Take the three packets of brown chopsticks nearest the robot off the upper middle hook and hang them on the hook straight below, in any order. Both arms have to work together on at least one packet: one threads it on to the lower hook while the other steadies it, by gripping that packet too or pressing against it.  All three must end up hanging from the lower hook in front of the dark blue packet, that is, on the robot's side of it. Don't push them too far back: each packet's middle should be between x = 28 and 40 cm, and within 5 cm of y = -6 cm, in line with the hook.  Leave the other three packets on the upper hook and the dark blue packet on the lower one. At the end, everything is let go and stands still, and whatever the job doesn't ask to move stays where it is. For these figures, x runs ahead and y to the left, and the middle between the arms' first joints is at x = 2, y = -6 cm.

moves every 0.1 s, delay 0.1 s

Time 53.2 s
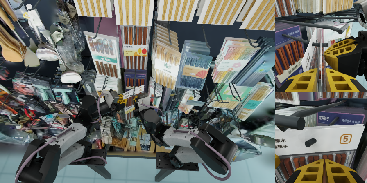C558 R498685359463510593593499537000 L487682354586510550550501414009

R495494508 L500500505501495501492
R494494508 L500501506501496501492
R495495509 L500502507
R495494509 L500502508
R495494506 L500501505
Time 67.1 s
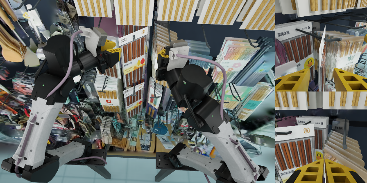C558 R519600353475500597597500525000 L483602359577509564564500423031

R500515503497502498500
R500515503497502498500
R500515503497502498500
R500513503497502498500
R501509502
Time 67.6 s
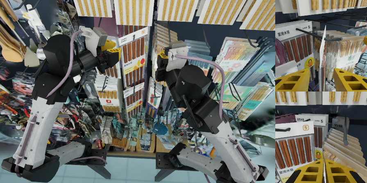C558 R519603353476502597597499524000 L483602359577509563564500423031

R501505501
R500504500
R500504500
R500504500
R500504501
R500504500
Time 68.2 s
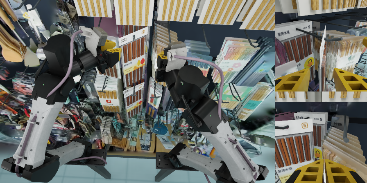C558 R520604353477503597597498523000 L483602359577509563564500423031

R500503500
R500503500
R500502500
R500502500
R500507500 L507501506500503500500
R500511500500501501500 L515503512500506499500
R501513500500502501500 L520502515500506499487
R501511499 L522502512500506499487
R502511499500503501500 L516499503501504499483
R502511499500503501500 L509496497502503499488
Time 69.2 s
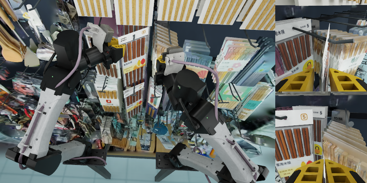C558 R519609353478503597597498522000 L488605365580510559560499420012

R503511500500503501500 L504494495502501499488
R503511500501503501500 L502494497502500499492
R502511500501503502500 L501491489502502498492
R502512500 L500488480502504498492
R502512500500503501500 L500485474503508496492
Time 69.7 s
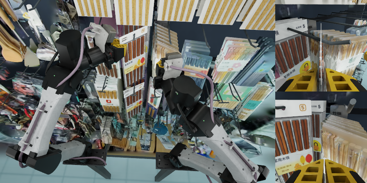C558 R520614353481503598598498520000 L489605364581510558558499419009

R502512500 L500481468504513495492
R502511499500503501500 L502479465504517494492
R502512499500503501500 L503480465504518494492
R502511500500503501500 L505479461504519494492
R503512500500503501500 L505478457504519494492
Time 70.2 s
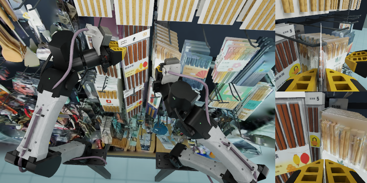C558 R520619352483503598598497517000 L489601355590506544544498410009

R502512500500503501500 L504483454504520496492
R502512499 L502489455502519498492
R502511500501503501500 L499507462501516501492
R502510500501503501500 L497522469500512505492
R502509500 L496526477500509506492
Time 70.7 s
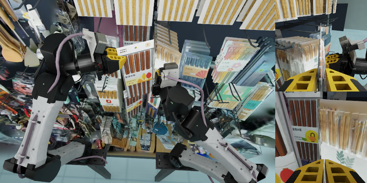C558 R520624352486502599599498514000 L489602342597506525525495403009

R502508500 L498528485504506503492
R501507500 L499531491506504501492
R501507500500502501500 L499537492504503500492
R500505500 L499524493503502500492
R501505500 L499525494503501499492
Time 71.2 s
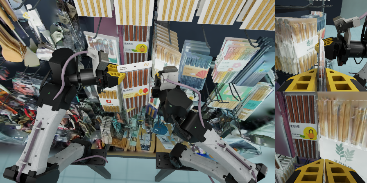C558 R521627352487503599599497513000 L489618340597510520521496402009

R502506499 L499527495504501499492
R501508499 L499537495
R500506500 L500525496
R500505500500502501500 L500525497
R500506500 L499528496503501499492
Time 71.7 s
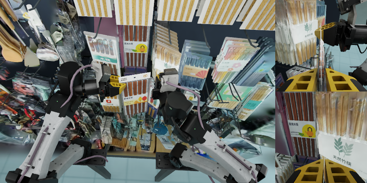C558 R522629351488502599599498512000 L489631340598509520521497402009

R501508500 L499536496
R501506500 L500526496
R501506500 L500525497
R501506500501502502500 L500528497503501499492
R501508500 L500536496
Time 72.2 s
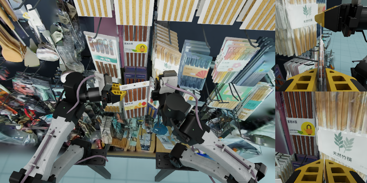C558 R522631351490502599599498510000 L488646340598508520520498402009

R501506500 L500527496
R501506500 L500526497
R501506499 L500528497503502499492
R501508499500502501500 L500537497
R500506499 L499527497
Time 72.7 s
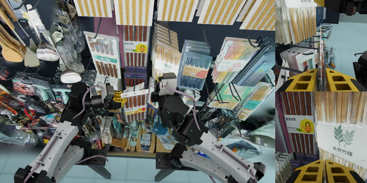C558 R522634351491502600600498509000 L488661339598508520520499402009

R493515497500498501500 L500527497
R486526494499494501500 L500530498
R480535491498491500500 L500539498
R485525493498493501500 L500529498
R483524494498492501500 L500523500
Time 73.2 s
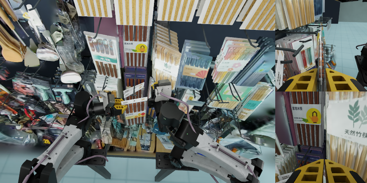C558 R517644349484504599599496516000 L488675339598508519519498402009

R480526494499491502500 L501517501501499500492
R475532493498489502500 L501517502
R477537493498489501500 L501514505500496500492
R480539493499490501500 L501509510500494501492
R484535494499491501500 L501505510500493501492
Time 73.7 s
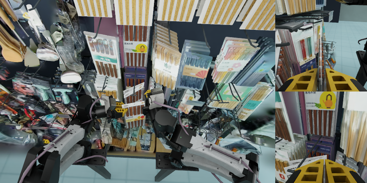C558 R510657347474504597597498526000 L488682341597509521522498402009

R486536495499492500500 L501502513501492501492
R486537495499492501500 L503500514502490500492
R488533495499493500500 L503500513501491500492
R485532498498494499500 L502499511500492500492
R484527500499494500500 L502498510499493499492
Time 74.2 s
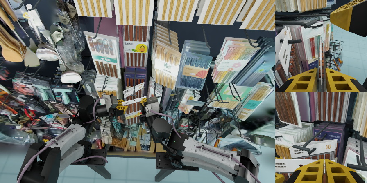C558 R506670346468503595595499532000 L488683345594510531532500405009

R484528501498495499500 L502496508500494499492
R487525500498495498500 L503496506500495499492
R489518502498496499500 L502495505501497498492
R491514503498497499500 L502495504501498498492
R492511504499497500500 L502496503
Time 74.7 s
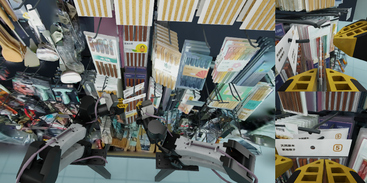C558 R501678347464506593593497536000 L488683348593510536536500407009

R494511505 L501496502
R495512506 L501495502501498498492
R496512505498498499500 L501494502
R496511505498498499500 L501495502
R497508504 L501497501
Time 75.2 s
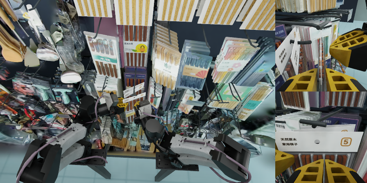C558 R499681349463506593593497537000 L488683348592509537537500407009

R497506503 L501497501
R498504501 L501497501
R499503501 L501496501
R500502501 L501496501
R500502501 L501496501
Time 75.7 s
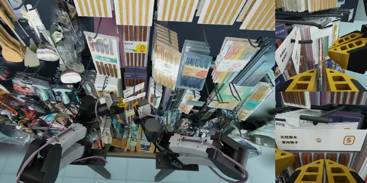C558 R498682349463507593593497538000 L488683349592509537537499407009

R500502501 L501496501
R500502501 L501495500
R500502501 L501495500
R500502501 L501495500
R500502500 L501495500
L501495500
L501495500
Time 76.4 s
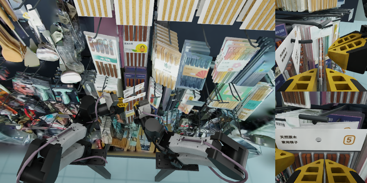C558 R498683349462507592592498538000 L488683349592509537537499407009

L501495500
L501496500
L502497499
hold
hold
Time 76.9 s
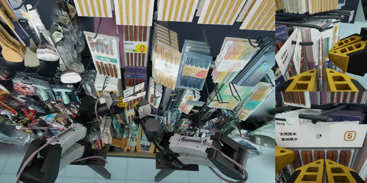C558 R498683349462507592592498538000 L488682349592508538538499407009

hold
hold
R499499503 L502500500500500500492
R497497505 L503502500
R496495506 L503503500499499501492
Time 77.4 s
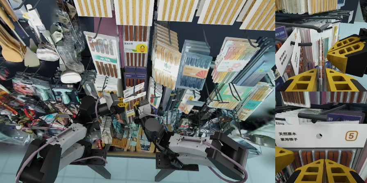C558 R499684350463508592593497538000 L489681348592508537538500407009

R495492505 L502504500
R495490506 L500504501
R495488508 L499502502
R494487510501500503500 L499502503499498501492
R493485511502499503500 L498502503
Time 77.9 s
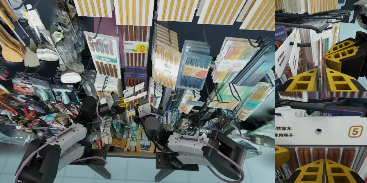C558 R499686352463511592593496538000 L489682349592509539539499408009

R493484511502499504500 L498502504499497501492
R494484510502499504500 L498501504
R493485510502500503500 L498501504500498500492
R493485511502500503500 L498502504500498500492
R494486512503500503500 L499503505499497501492
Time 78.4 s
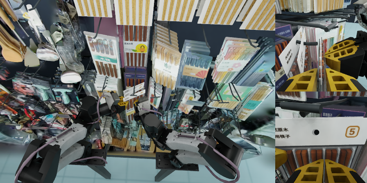C558 R498686355462511592592497538000 L488682351589508544544500410009

R495487512503500503500 L499505505498496501492
R495488512502500502500 L500505505498495502492
R494489512 L501506506498494502492
R494487509503499502500 L501504505499495502492
R494488509503499503500 L501504505499495502492
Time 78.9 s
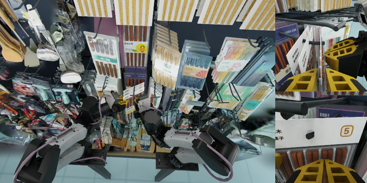C558 R499687358463511592593498537000 L488683353586510550551500414009

R493488510503499502500 L501504506499494502492
R494490510 L501504506499494502492
R494489510 L500504507500496501492
R494489511503499502500 L500505508
R493489511503499502500 L500506508
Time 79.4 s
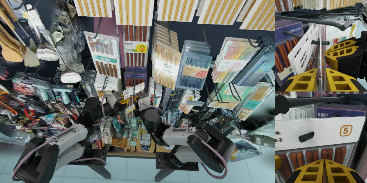C558 R499687361463510592593499537000 L489683355583511555555502417009

R493489508 L499506506
R493487506503499501500 L499504504
R493485505503499502500 L499502503
R493484505503499502500 L500501502
R493484505503499502500 L500501502
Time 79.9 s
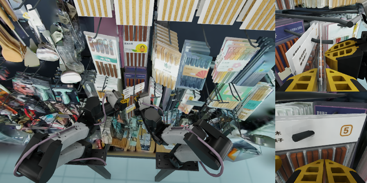C558 R499688362463511592593498538000 L489685356582511556556501417009

R493484505503499502500 L499501502
R493484505503499502500 L499501502
R493484505503499502500 L499501502
R495486503503499502500
R496489502
R497490501 L502501499
R497490501 L502501499
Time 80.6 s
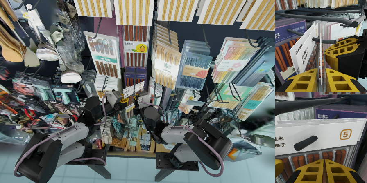C558 R498687362463511592593499538000 L488685357581511557558502418009

R497491501 L502501499
R497491501 L502501499
R497491501 L502501499
R497491501 L502501499
R497491501 L502501499
R497491501 L502501499
R497491501 L502501498
R497491501 L503501498
R497492501 L503501498
R498492501 L503501498
R498492501 L503501498
R498492501 L502501498
R497492501 L502501498
R497492501 L502501498
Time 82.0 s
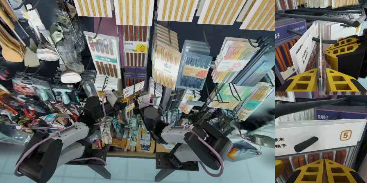C558 R498687363462511592593499538000 L488685357581511557557501418009

R503491488501500501515 L502501498499502501514
R509491475500500501515 L502501499499502501513
R515491465500500501525 L491496492499501500518
R522503462498502499516 L479491488501499500509
R521516475496504497507 L481487491503498499500
R521518479496506497515 L482491489503499500508
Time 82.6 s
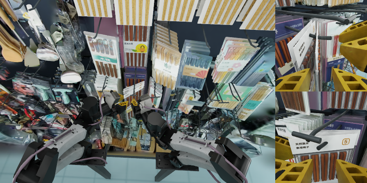C558 R499678351457507590590500543029 L485681353583511555555500416029

R519522479495506496515 L482502488499499501508
R520520478495505497507 L480499489
R518518486496506498500 L486500492
R515520494497506498500 L488504492500499501509
R511522499497505497500 L489506493499499501509
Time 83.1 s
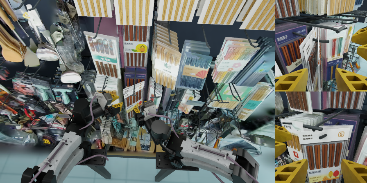C558 R503676344458507591591501542044 L479679349583511554554499416041

R509525500496504495500 L489504494
R508525499496504495500 L490505495
R507525499496504495500 L490505495
R507523499497504496500 L490504496
R507523499497503496500 L490503496
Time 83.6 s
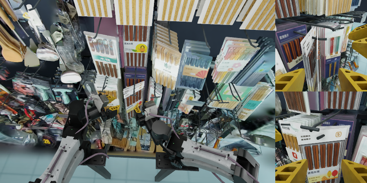C558 R503677344460508591591501540044 L476678347584510554554499416045

R506523499497503496500 L492503498
R506523499497503496500 L495502500
R506523499497503496500 L496503501
R506524499497502495500 L496503502500497502500
R506524499496502495500 L496503503500497502500
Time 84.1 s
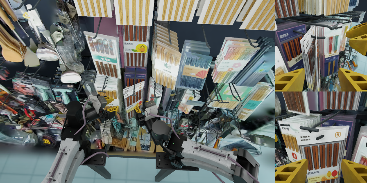C558 R504677344460508591592501540044 L475679345584511553553499415045

R506524499496502495500 L496501503501497501500
R506523499497502496500 L496500504502497501500
R505522499497502496500 L496500504502496501500
R505523499497502496500 L496501504501496501500
R505522499497502496500 L496501504501496501500
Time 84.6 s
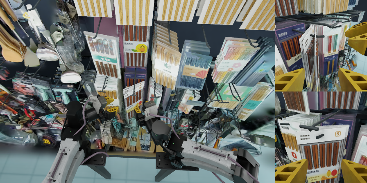C558 R504677344460508591592501540044 L475679345585511552553499415045

R506522499497502496500 L496501505501496501500
R506522499497502496500 L496501505501496501500
R506523499497502496500 L496501504501496501500
R505523499497502496500 L496501504501496501500
R505523499497502496500 L496501505501496501500
R505523499497502496500 L496502505501496501500
R506523499497502496500 L496502505501496501500
R506524499497502495500 L496502505501496501500
R506524499497502495500 L496502504501496501500
R505524499497502495500 L496502504500496501500
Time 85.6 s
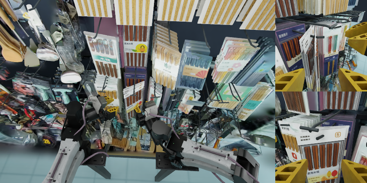C558 R504677344460508591592501540044 L475678345585510552553499415045

R505524499497502496500 L496502504500496501500
R506524499497502495500 L496502505501496501500
R506525499496502495500 L496502505501496501500
R506525499496502495500 L496503504500496501500
R505524498496502495500 L496503504500496501500
R505524498497502495500 L496503504500496501500
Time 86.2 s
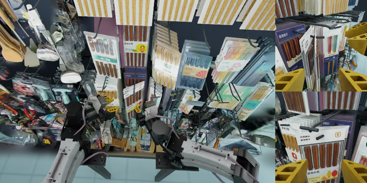C558 R504677344460508591592501540044 L475678345585510552553499415045

R506523499497502496500 L496503504500496501500
R506523499497502496500 L496503504500496501500
R506523499497502496500 L496503504500496501500
R506523499497502496500 L496503505500496501500
R505523499497502496500 L496503505500496501500
R505517499497502497500 L496503504500497501500
R503510500498502498500 L497503503500497501500
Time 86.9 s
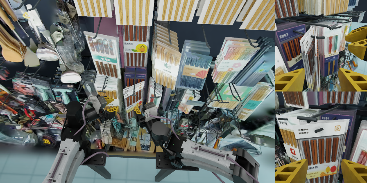C558 R504681344460510591592500540044 L474678345584510553553500415045

R503508500 L497503503500497501500
R503507500 L497503503500497501500
R503507500 L497503503
R503507500 L497503503
R502507500 L498503502
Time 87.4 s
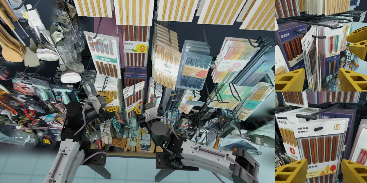C558 R504681344461511591592500540044 L474678345584510554554500416045

done
